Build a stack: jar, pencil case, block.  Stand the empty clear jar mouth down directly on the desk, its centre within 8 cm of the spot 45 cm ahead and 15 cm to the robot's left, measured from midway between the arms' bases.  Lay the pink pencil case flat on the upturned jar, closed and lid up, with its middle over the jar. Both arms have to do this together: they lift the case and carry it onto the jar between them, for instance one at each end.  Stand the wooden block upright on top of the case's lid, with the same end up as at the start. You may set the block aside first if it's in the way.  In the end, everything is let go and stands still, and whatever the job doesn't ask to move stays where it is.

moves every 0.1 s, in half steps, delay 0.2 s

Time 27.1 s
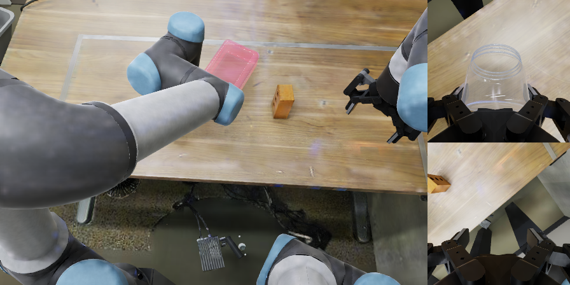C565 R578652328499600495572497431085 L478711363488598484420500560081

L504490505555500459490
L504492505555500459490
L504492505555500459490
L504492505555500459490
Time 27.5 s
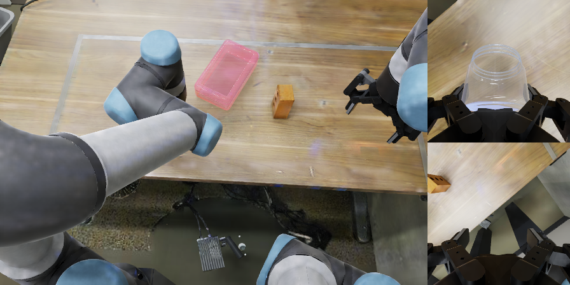C565 R578652328499600495572497431085 L478710363505600507420500560081

L503492502551500461490
L502492501546500465490
L501498498546500465490
L499506494547502464490
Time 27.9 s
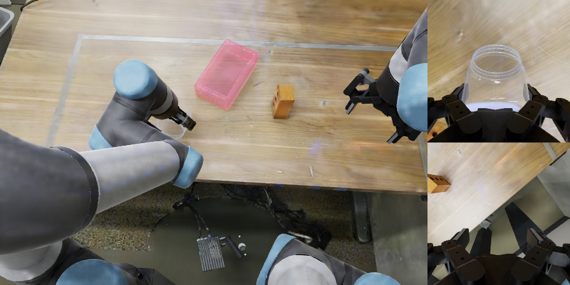C565 R578652328499600495572497431085 L479710364521594528420500560081

L498510492550502463490
L497514491551502461490
L497514491540500471490
L498516492527500480490
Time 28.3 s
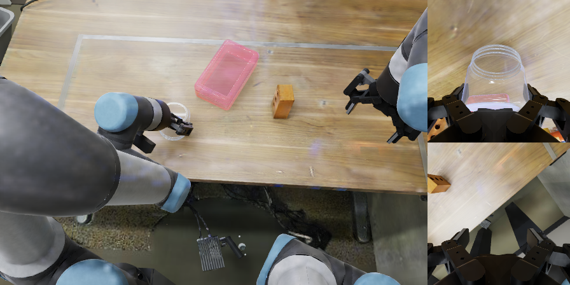C565 R578652328499600495572497431085 L479711364534582545420500560081

L499514494515500488490
L499516497507500493490
L501512498
L500510500
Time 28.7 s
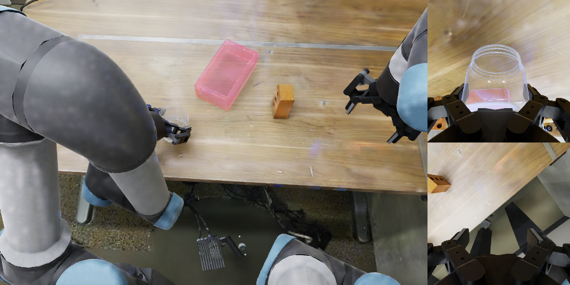C565 R578652328499600495572497431085 L478713363542572556420500560081

L500506500
hold
hold
hold
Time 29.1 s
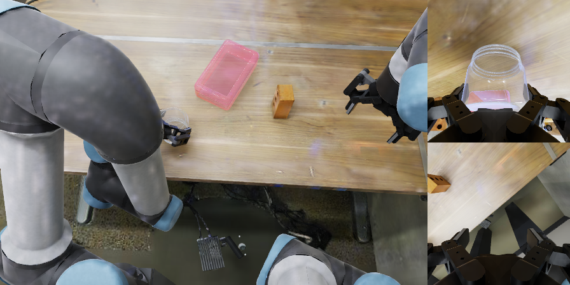C565 R578652328499600495572497431085 L478715363543571556420500560081

L502500501500500500514
hold
hold
hold
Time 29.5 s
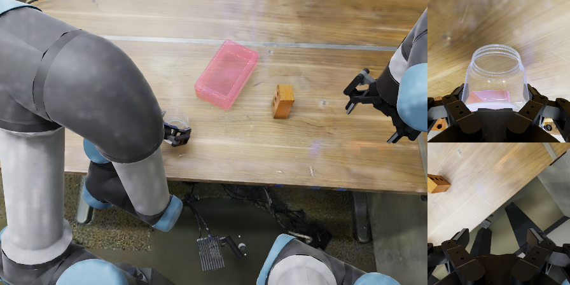C565 R578652328499600495572497431085 L478715363543571556420500560081

hold
hold
hold
hold
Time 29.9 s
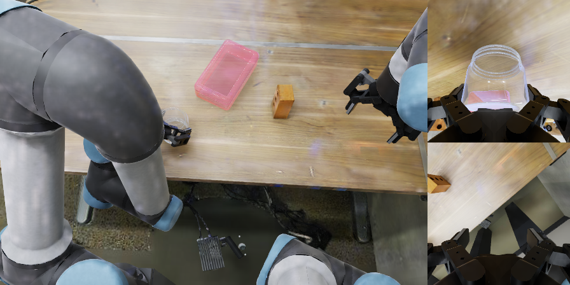C565 R578652328499600495572497431085 L478715363543571556420500560085

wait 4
L495490492
L490482486
L490482486
L486478481
L484474480
L485478483
L486474484
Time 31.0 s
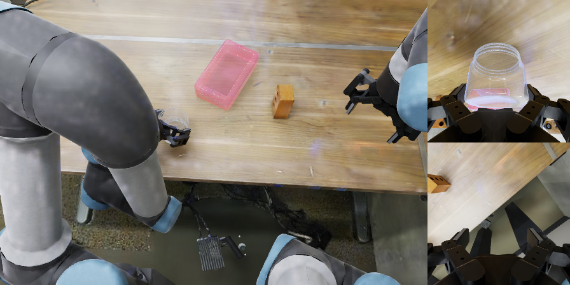C565 R578652328499600495572497431085 L478712361543571556420500560085

L487468487
L487468487
L489462491
L491460492
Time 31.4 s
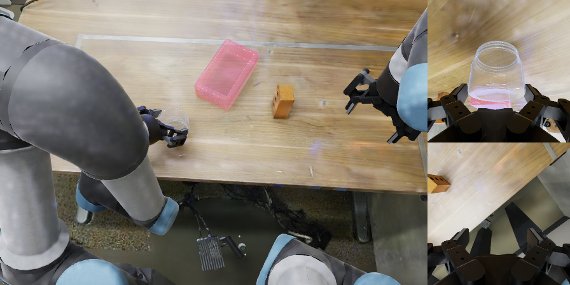C565 R578652328499600495572497431085 L476709360543571556420500560085

L494456494
L495454497
L495454497
L495452497
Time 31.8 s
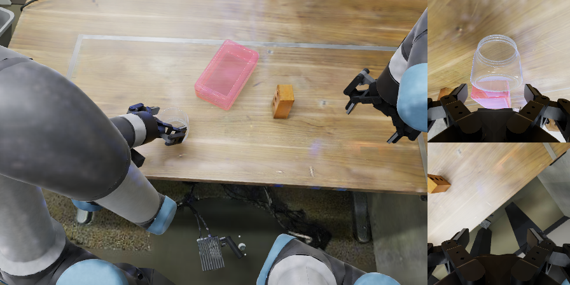C565 R578652328499600495572497431085 L476704359543571556420500560085

L497452498
L497464498
L496462500
L497462501
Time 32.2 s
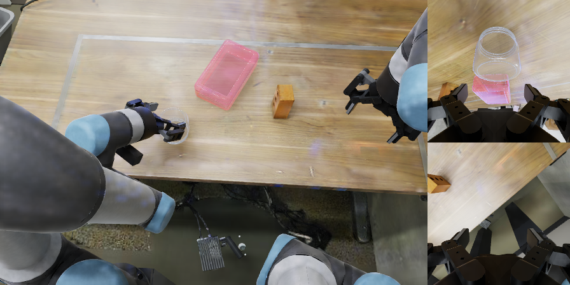C565 R578652328499600495572497431085 L475698359543571556420500560085

L497458501
L497454501
L497452501
L497452501
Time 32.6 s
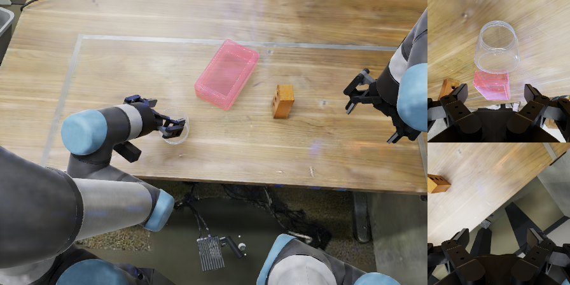C565 R578652328499600495572497431085 L475694359543571556420500560085

L497450501
L497454501
L497466501
L497478501
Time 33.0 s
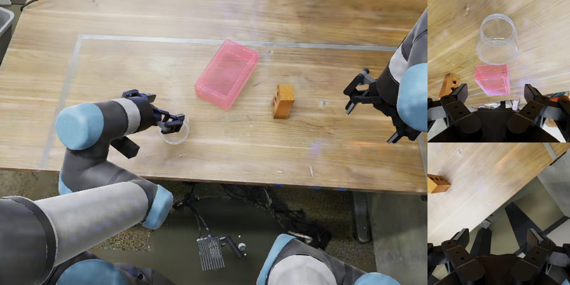C565 R578652328499600495572497431085 L475688359543571556420500560085

L497488501
L497494501
hold
hold
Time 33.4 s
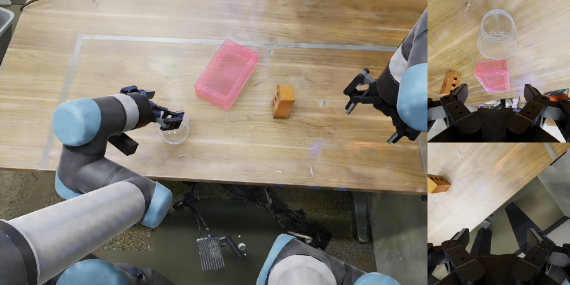C565 R578652328499600495572497431085 L475685359543571556420500560085

hold
hold
hold
hold
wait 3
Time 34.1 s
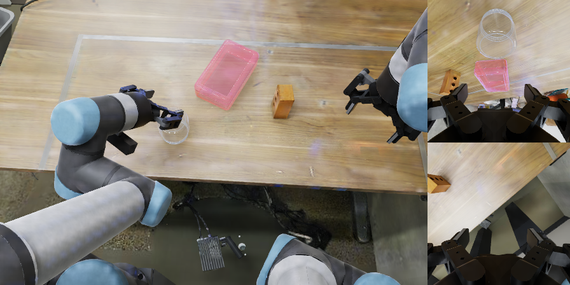C565 R578652328499600495572497431085 L475684359543571556420500560085

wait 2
L501502498502504504500
L502504501503506507500
L505506503505512510500
L506506506506516516500
L509508508509522520500
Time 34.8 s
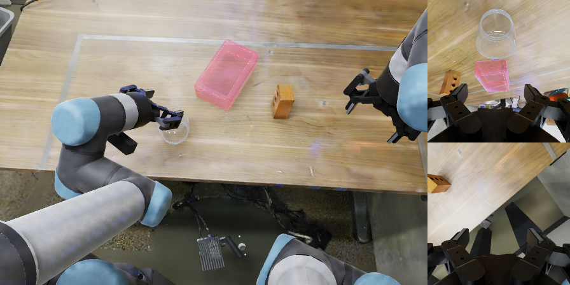C565 R578652328499600495572497431085 L475684359543571556421499561085

L511508512511528524500
L513510513512534529500
L515512517514538533500
L517512518517542537500
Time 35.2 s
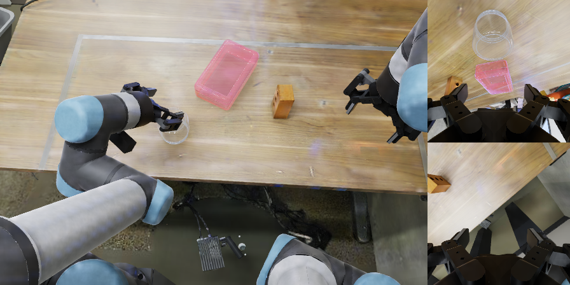C565 R578652328499600495572497431085 L476685360542572555427491567085

L519514519517546540500
L520514520518552542500
L522516521518556545500
L524516522520560546500
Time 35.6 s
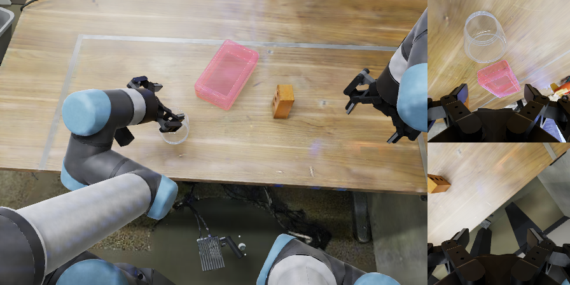C565 R578652328499600495572497431085 L477687362540575553441476578085

L524518522521564549500
L525518523522566550500
L525518523521570552500
L525518523521574552500
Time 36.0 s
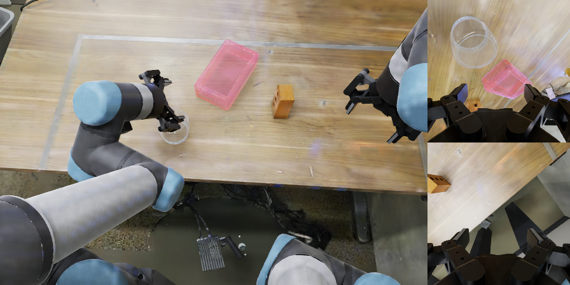C565 R578652328499600495572497431085 L480689364538578550468461586085

L525520523520576553500
L527520525520578553500
L528520523520580553500
L528520523520582553500
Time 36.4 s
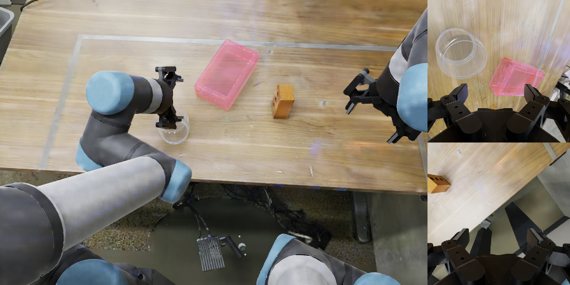C565 R578652328499600495572497431085 L483692367535582546504450586085

L529520521519584552500
L528518520519584552500
L528518520518586550500
L528518520516586549500
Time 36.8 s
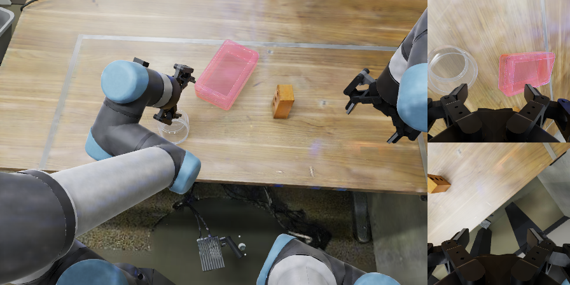C565 R578652328499600495572497431085 L486694369531585542543448574085

L527518517516586549500
L527518517515584547500
L527518517514584545500
L525516516512582544500
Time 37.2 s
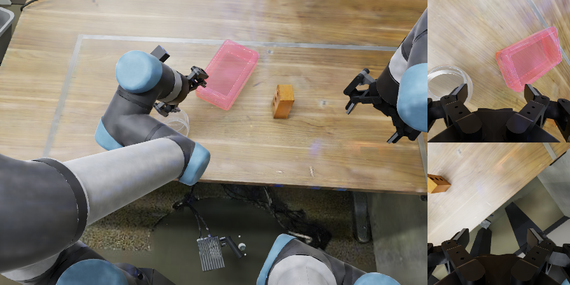C565 R578652328499600495572497431085 L489697371527589537575456549085

L525516516510580540500
L525514513509578537500
L523514512508574536500
L521512511507570533500
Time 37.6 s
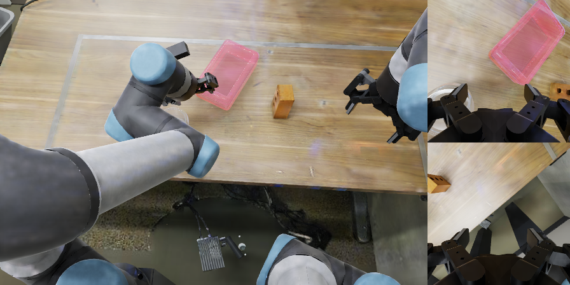C565 R578652328499600495572497431085 L491699373523591534594470517085

L521512511508566531500
L520510510508562529500
L518510509506558528500
L517508506504554524500
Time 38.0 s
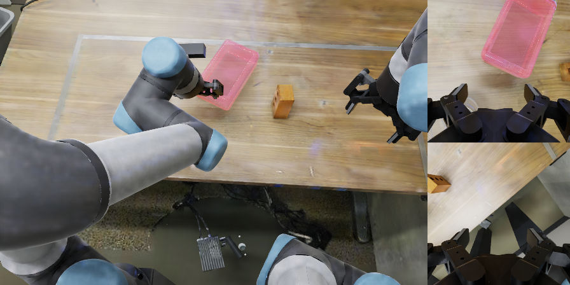C565 R578652328499600495572497431085 L494701375519593530598484488085

L516508505503548521500
L513506506503542518500
L511504505502534516500
L509502504502526511500
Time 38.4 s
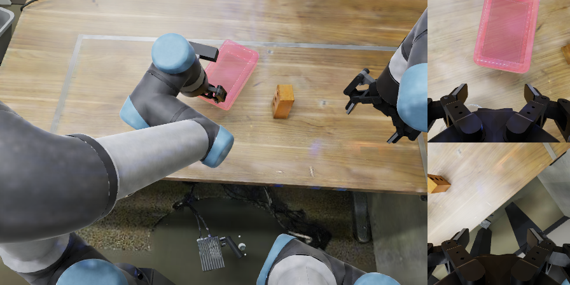C565 R578652328499600495572497431085 L495702375516595528594494465085

L508502503502518508500
L506500502501512506500
L506500502501508503500
L504500500
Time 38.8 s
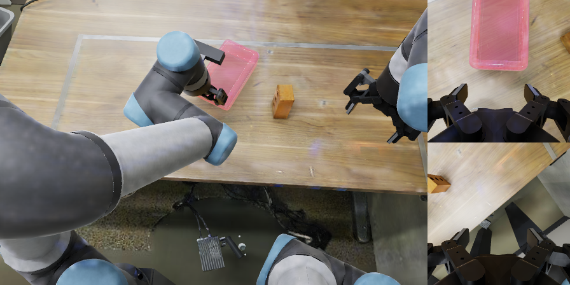C565 R578652328499600495572497431085 L496702376515595527589499455085

L503500502
hold
hold
hold
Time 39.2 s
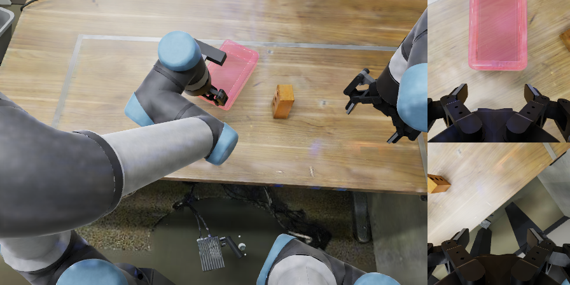C565 R578652328499600495572497431085 L496702376515595527588500452085

R501498506
R499492523499498502500
R501484550498496503500
R500476585497494505500
R496472624496492507500
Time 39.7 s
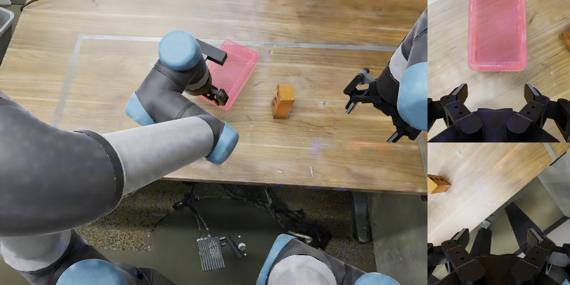C565 R578652328498600495572497431085 L497702376515595527588500452085

R492474661495490508500
R480484697494488510500
R470500728492486512500
R454522753490484512500
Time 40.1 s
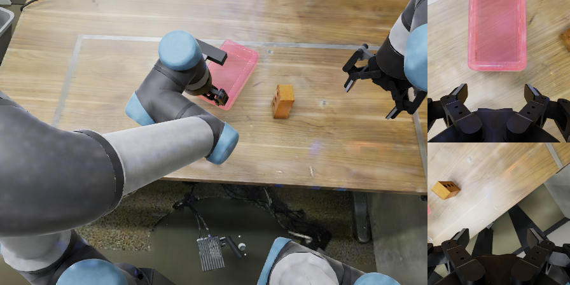C565 R578649342496600493574498433085 L497702376515595527588500452085

R458526702492488509500
R442548712492486509500
R425574720492486509500
R400604740489484510500
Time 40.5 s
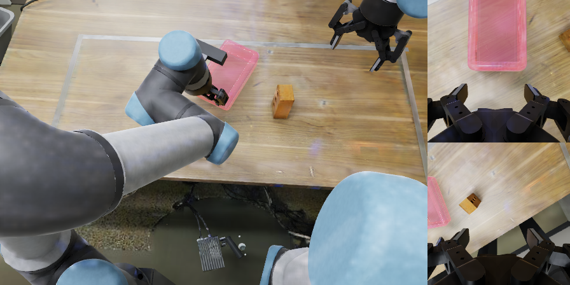C565 R574649369492599489578499438085 L497702376515595527588500452085

R415592691492488509500
R397616693490488508500
R382640688489488510500
R401616646491490506500
